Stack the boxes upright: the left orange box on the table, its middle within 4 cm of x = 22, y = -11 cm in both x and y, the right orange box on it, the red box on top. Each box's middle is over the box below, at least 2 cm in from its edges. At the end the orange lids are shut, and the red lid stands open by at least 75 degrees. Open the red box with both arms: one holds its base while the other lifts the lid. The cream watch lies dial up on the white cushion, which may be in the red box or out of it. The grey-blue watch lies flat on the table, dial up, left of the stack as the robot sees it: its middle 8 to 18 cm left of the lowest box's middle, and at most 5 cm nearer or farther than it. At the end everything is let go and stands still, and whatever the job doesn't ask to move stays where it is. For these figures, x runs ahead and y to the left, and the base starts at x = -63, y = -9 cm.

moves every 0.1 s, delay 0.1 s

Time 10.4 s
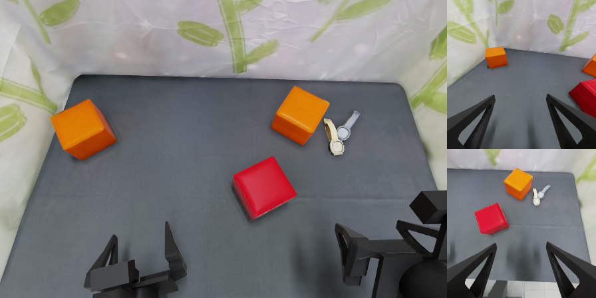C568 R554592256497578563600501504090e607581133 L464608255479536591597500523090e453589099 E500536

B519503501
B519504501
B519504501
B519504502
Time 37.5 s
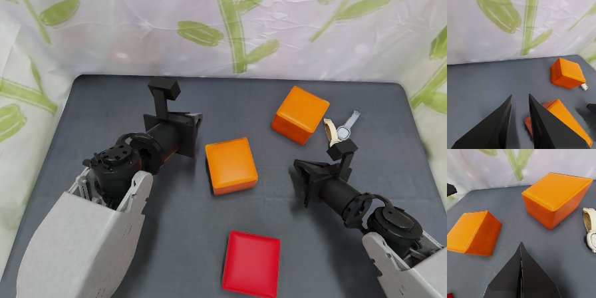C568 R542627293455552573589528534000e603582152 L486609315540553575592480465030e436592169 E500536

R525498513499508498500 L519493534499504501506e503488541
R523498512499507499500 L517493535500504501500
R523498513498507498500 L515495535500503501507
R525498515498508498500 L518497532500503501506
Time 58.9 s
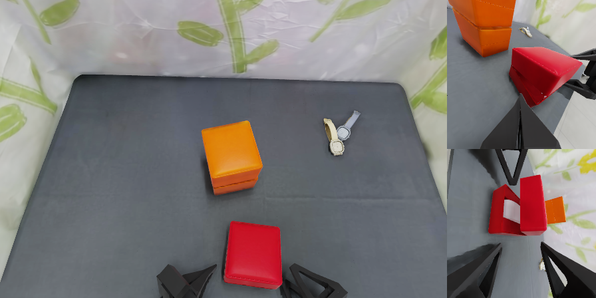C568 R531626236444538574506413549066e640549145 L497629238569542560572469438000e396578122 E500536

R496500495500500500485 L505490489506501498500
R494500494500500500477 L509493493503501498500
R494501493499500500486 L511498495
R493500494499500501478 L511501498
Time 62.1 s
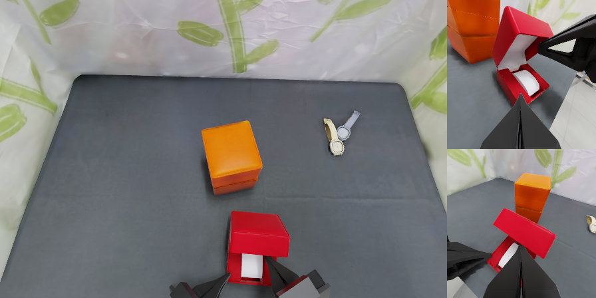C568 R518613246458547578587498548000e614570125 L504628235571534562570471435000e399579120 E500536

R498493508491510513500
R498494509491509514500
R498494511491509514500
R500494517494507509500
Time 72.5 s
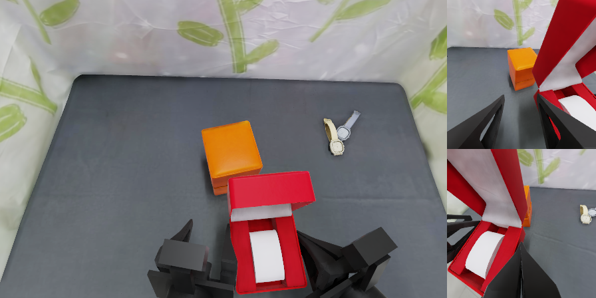C568 R528596254456555571589520540000e611572125 L495594257517549586598490486056e402585143 E500536

R464473521500489509500 L508479526501500495500e532511500
R463482521499489509500e499509544 L507488527500500496500e536511496
R463488520498489508500e501506545 L507496524499499496500
R465491519498488507500 L509500522498500496500
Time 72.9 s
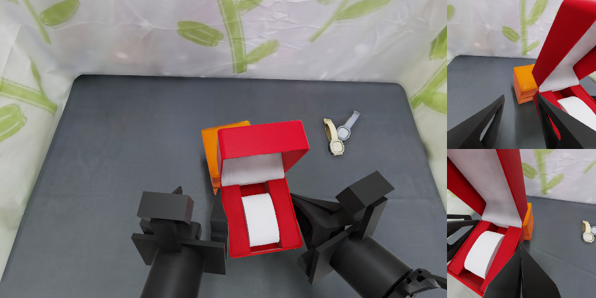C568 R524589267452553570587520544000e609577139 L491586268513546588599490491056e411588145 E500536

R464488521499489507500 L508497527499501496500e527506508
R464487521498489508500 L508495529500501496500e531507507
R463487521498489508500e499499544 L508497527500500496500
R464489520498489508500e502495544 L508498526499500496500
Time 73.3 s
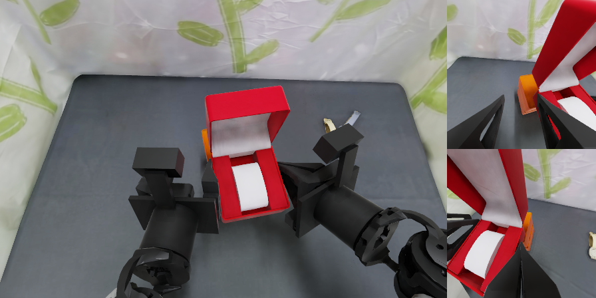C568 R521590280449554566585521549000e608578155 L487587280509547588599489496056e419591149 E500536

R465489519499489507500 L508496528499501496500e522503515
R466487516499490507500 L509494526500501496500e524503513
R468488508499491507500 L512495517500501496500
R468496500498492507500e502494520 L513504509500503497500
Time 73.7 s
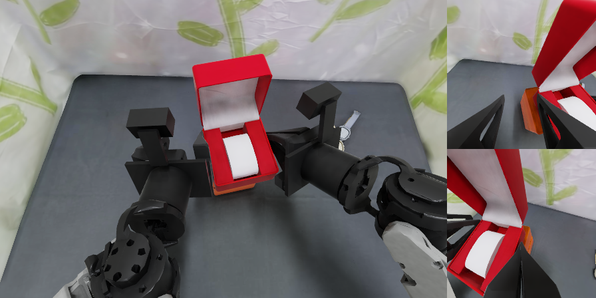C568 R517589292445554564582521553000e609577169 L484586291506547588599488500056e425592154 E500536

R469501495498492507500e505492516 L513508506500503497500
R471502491498491506500 L514509505500504496500e511500499
R471496491499492507500 L515505503500504497500e513500499
R471497488498493507500 L516505499499503497500
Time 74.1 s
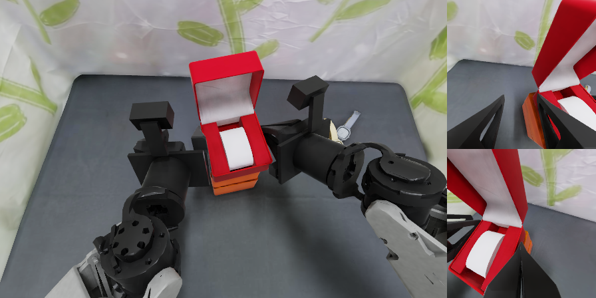C568 R516592296445554563582521554000e610575174 L483590295505546589599489501056e427592155 E500536

R471500485498493507500e501497504 L516506496499503497500
R472500484498493506500e502496504 L516506496499504496500
R473501482497492506500 L517506496499504496500
R472498484498492507500 L517505496500504496500
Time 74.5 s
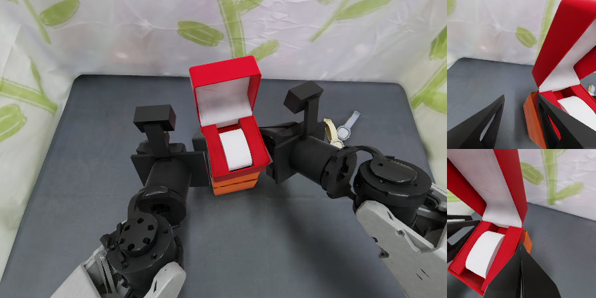C568 R516596297445554564582521553000e611574175 L483593295504547588599489501056e429593155 E500536

R471496483498492507500 L516502496500504497500
R472494483498493506500 L516500496500504497500e507499497
R472493483498493506500 L516500496499504497500e507500497
R472493483498493506500 L517499495499504497500
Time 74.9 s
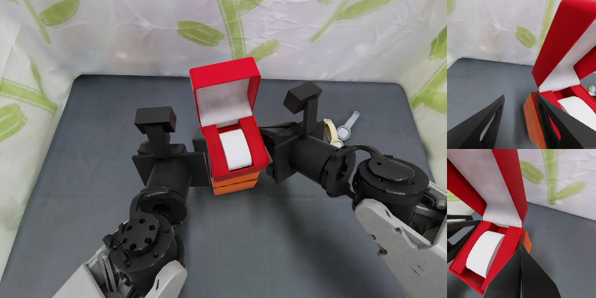C568 R516596297444554563582521554000e611574176 L482594295504546589599489501056e429593154 E500536

R472493483498493506500 L517499495499504497500
R472493483498493506500 L517499495499504497500
R472493483498493506500 L517499496499504497500
R472493483498493506500 L517500495499504497500
R486495489498493506500 L507500497499504497500
R499498495498493506500 L497501498499504497500
R507497496498494506500 L489501496499504497500
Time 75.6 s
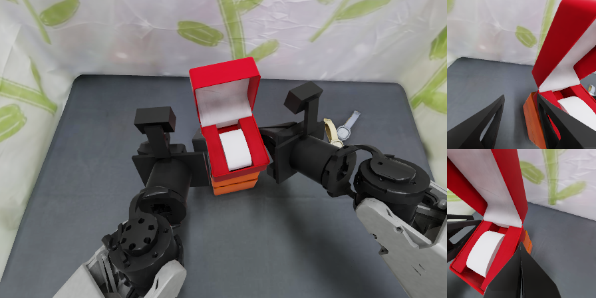C568 R516596297441553562580523556000e612574176 L482594295505547588599488500056e429593154 E500536

R516496499499497503500 L483500493
R524504500500503498514 L479501486500502501500
R527511500500508496508 L478501483501504502500
R528517498500510495510 L477503478501505502500
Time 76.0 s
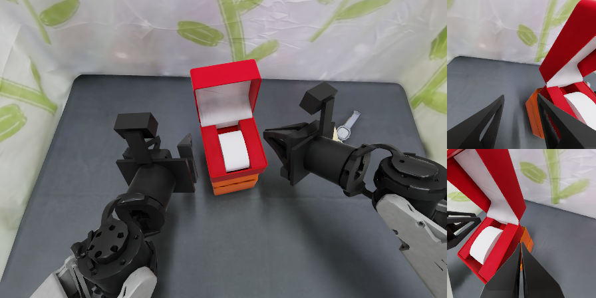C568 R521596296439551560578526557006e616571174 L477594292511546588599485496057e422591150 E500536

R526520495499510496500 L473504476501505503500e465488474
R527520495499511496509 L472504475501505503500
R527520496500511496508 L474504475501505503500
R528518497501511496511 L475503475502506503500
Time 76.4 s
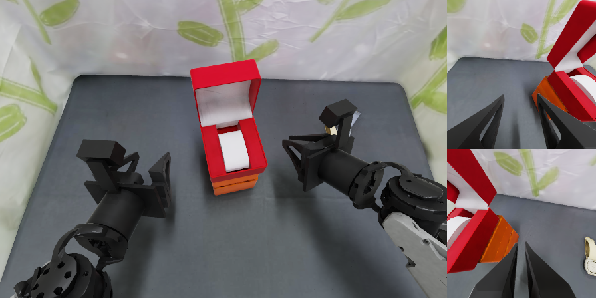C568 R532604296452555568587522544016e617571167 L468595284516545588598487488057e409587141 E500536

R528519497500511495508e494505482 L474503475502506504500
R529520497499512495511e492506482 L473504475501505504500
R528520497500512496507 L474504475501505503500
R524519496500511497510 L474503474501506503500
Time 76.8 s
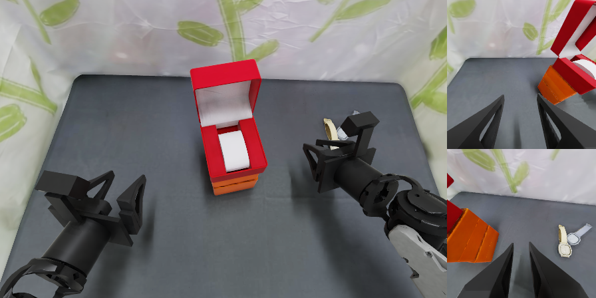C568 R546611297468556576595514529029e617573161 L459596275521542588598491481057e395580132 E500536

R526520496500511496508 L474504474501506503500
R528520497500511496511 L474504474501505504500e469470476
R527518499500511496508 L476504475501505503500e473471477
R516511499500507497500 L487504482500504502500
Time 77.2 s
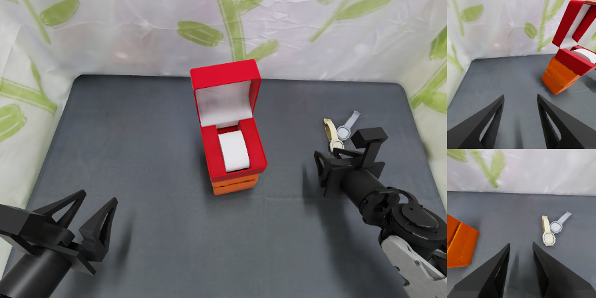C568 R557619296484557580599508514042e615574156 L448596266526540588596495474057e383570123 E500536

R512509498500506498508 L488504484499503502500
R513508499500506498507 L487500487501503502500
R514508499500506498500e490505494 L487500486501503502500
R511508499500505499500e490505494 L490503487499503502500
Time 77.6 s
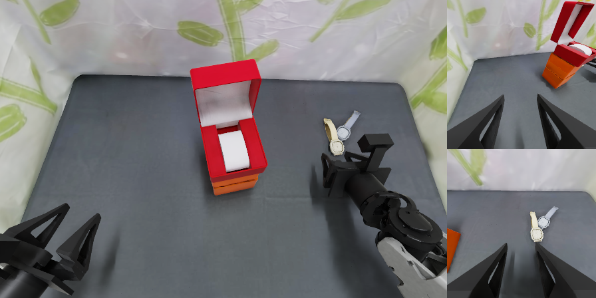C568 R564623296493557582600504505051e613576154 L443596260529539587595497470057e377563118 E500536

R507506498500504499506 L492502490
R505505498500503499506 L494500492500502501500
R505504499500503499500 L495500492
R505504499 L495500492500502501500
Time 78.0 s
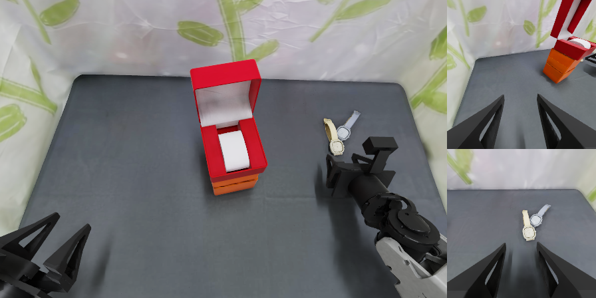C568 R568625296499557582600502500056e611577153 L440597257530540587595499468057e373558115 E500536

R505504499500503499500 L495500493
R505503500500503499500 L496500493500502501500
R504503500 L497500495
L498500497
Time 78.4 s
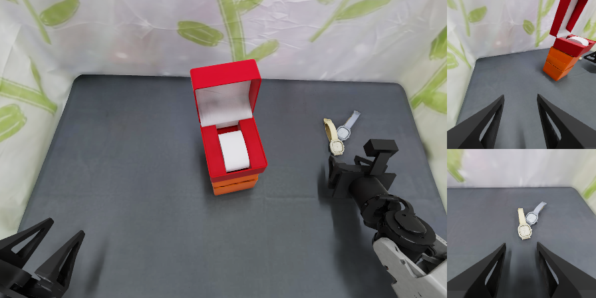C568 R570628296503557582600500497056e610577153 L438598255531540586594500466057e371555114 E500536

L500499498
L500499498
hold
R499498500
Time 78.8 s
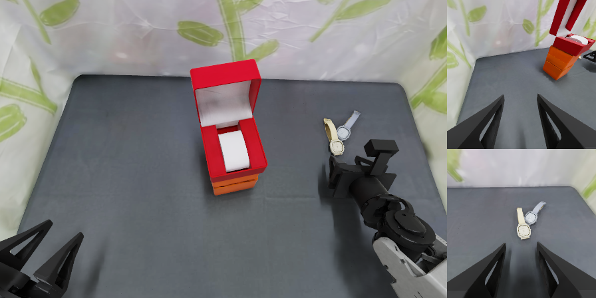C568 R571628296503557582600500496056e610578153 L438598254531540586594500466057e370555113 E500536

L500498500
L500498500
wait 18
R502505509
R504512517500501500500
R507516524
R504513529
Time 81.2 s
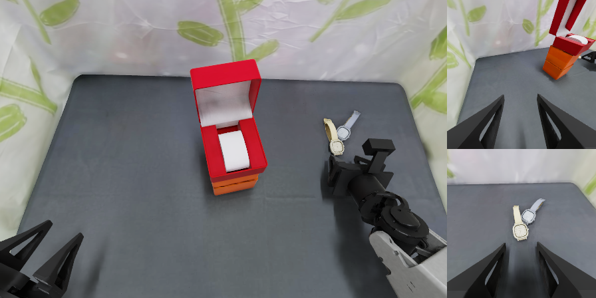C568 R573633299504558582600500495056e608579155 L438598254532540586594500466057e370554113 E500536

R502510524
R502507520
R500502511500500500495
R497499505500500500495
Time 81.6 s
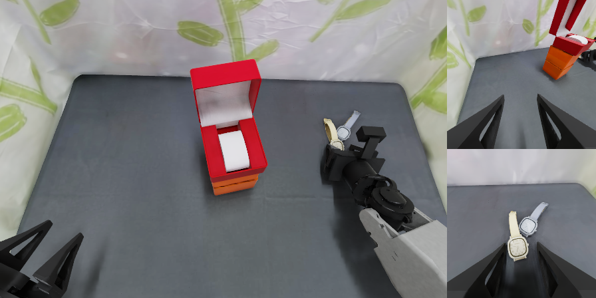C568 R574637308505557582600500494055e605580162 L438598254532540586594500466057e370554113 E500536

R498499501500500500490
R498499500500500500490
R498499500500500500490
R499499500500499500490
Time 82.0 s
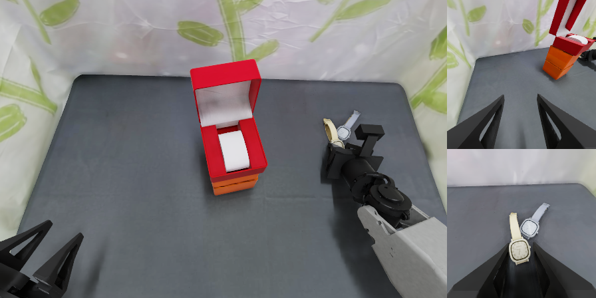C568 R574637309504557582600501494041e604581163 L438598254532540586594500466057e370554113 E500536

R499498500500499500490
R500498500500500499490
R499499500500500500495
R499499499500500500495
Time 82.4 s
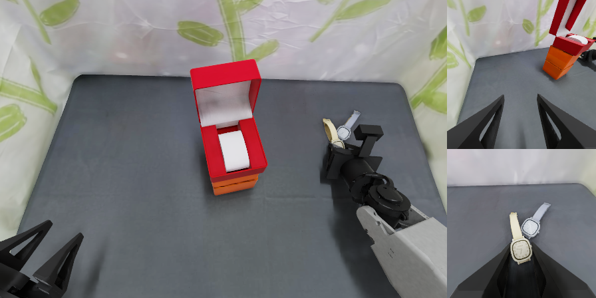C568 R573637309504557582600500494036e604581163 L438598254532540586594500466057e370554113 E500536

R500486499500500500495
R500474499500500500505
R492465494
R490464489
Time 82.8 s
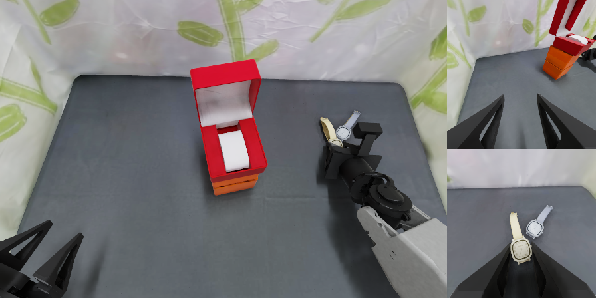C568 R571632308503557582600501495036e604580162 L438598254532540586594500466057e370554113 E500536

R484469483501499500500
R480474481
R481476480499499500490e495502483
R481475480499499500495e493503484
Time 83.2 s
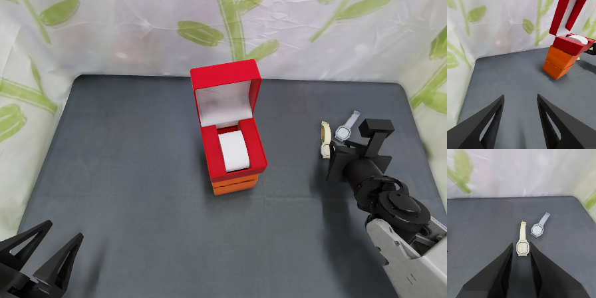C568 R565620302503556583600500496027e606580158 L438598254532540586594500466057e370554113 E500536

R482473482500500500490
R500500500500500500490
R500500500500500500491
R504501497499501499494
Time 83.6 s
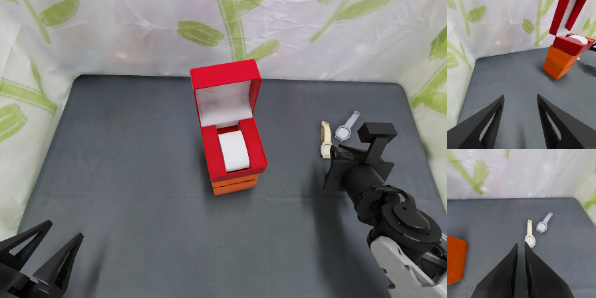C568 R561615297502557582600501497012e605581154 L438598254532540586594500466057e370554113 E500536

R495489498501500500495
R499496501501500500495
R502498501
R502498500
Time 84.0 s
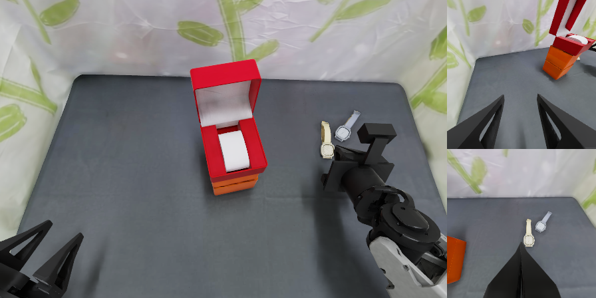C568 R560614297502557582600500497000e605581153 L438598254532540586594500466057e370554113 E500536

R502498500
R501498501500500500505
R504506498500501500518
R507514495500501500518
R508520493500501500534
R508520492499501500523
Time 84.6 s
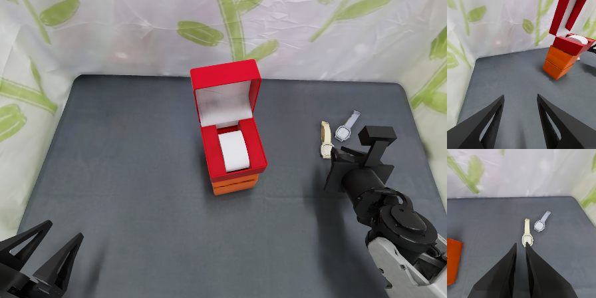C568 R562617296503556583600500496022e605581153 L438598254532540586594500466057e370554113 E500536

R506515494499501500512
R503510496
R502507497500500500518
R502507496500500500518
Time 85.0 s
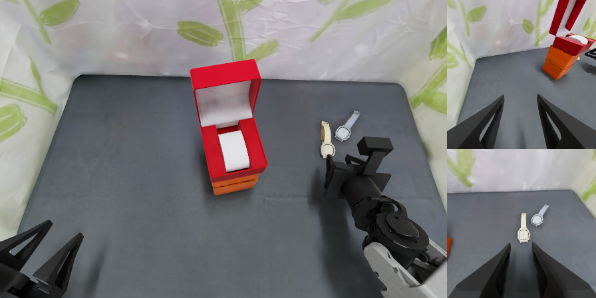C568 R564622295505556582600500494042e605581151 L438598254532540586594500466057e370554113 E500536

R502508496500500500510
R502508496
R502507496
R503506497
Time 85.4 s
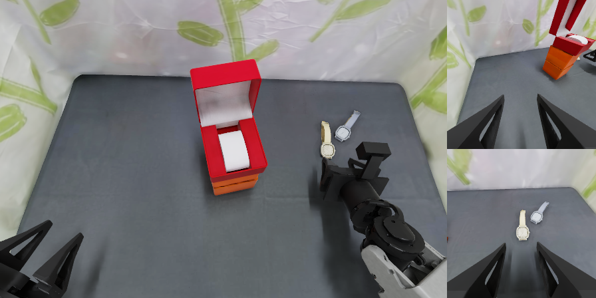C568 R565625294505556583600501494056e605581150 L438598254532540586594500466057e370554113 E500536

R502503498
Re496500498
Re496500498
hold
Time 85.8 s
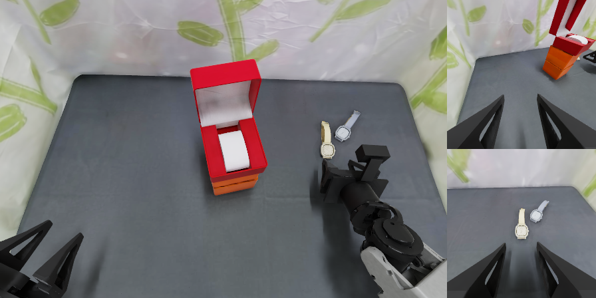C568 R566627293505556583600500495056e605581149 L438598254532540586594500466057e370554113 E500536

hold
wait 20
R501505510500501500500
R501512519
R502515527
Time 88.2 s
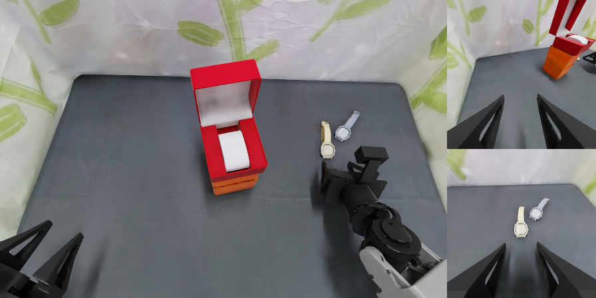C568 R567630294505557582600500494056e604581150 L438598254532540586594500466057e370554113 E500536

R501512531
R501509527
R501507521
R500502512501500500495
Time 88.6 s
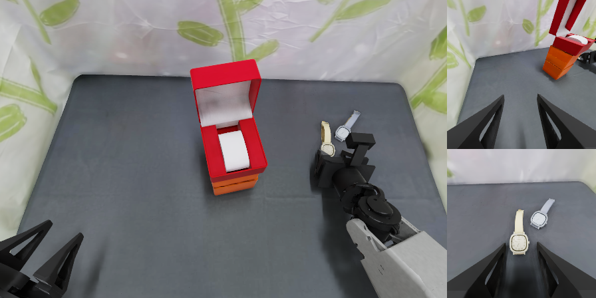C568 R567636304506557582600500493056e600583158 L438598254532540586594500466057e370554113 E500536

R498499505501500500495
R498499500500500500490
R498498500500500500490
R498498500500500500490
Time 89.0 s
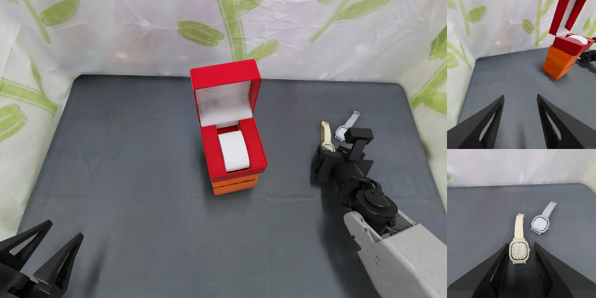C568 R567636306506556582600500493045e598584160 L438598254532540586594500466057e370554113 E500536

R499499500500500500490
R499499500500500500490
R499498500500500500490
R499498500500500500495
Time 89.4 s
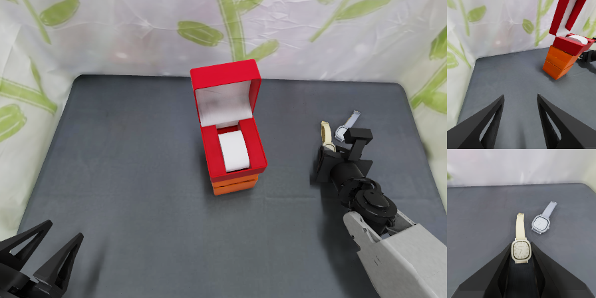C568 R567636306506556582600500493035e598584160 L438598254532540586594500466057e370554113 E500536

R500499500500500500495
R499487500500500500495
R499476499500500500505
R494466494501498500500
